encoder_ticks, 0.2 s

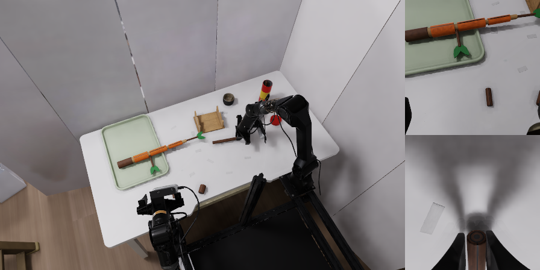R joints 14 114 -57 22 32 96, 322 -181 21, 5 22 -97, -98 18 -1, 14. L joints -4 -2 -28 -6 70 6, 90 280 247, 78 -16 -60, -19 -98 1, 100. Camera -333 279 1292, 49 -20 -85, -38 -92 -1
2210,3346,1404,2295,2409,3145,14,2005,2029,1735,1975,2849,2120,100

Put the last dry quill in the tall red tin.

2202,3255,1407,2244,2464,3152,0,2005,2029,1735,1975,2849,2120,100
